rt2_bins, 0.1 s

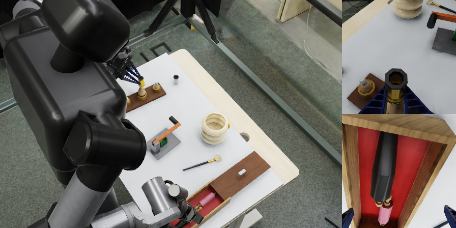R 186 -260 68, 32 5 -94, -28 96 -5, 103. L 334 271 121, 45 -76 -46, -86 -51 0, 20. Camera -134 -641 1369, 32 47 -83, 83 -56 0

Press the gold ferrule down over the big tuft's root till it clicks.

0 128 123 128 130 130 117 0 128 129 128 128 128 128 255
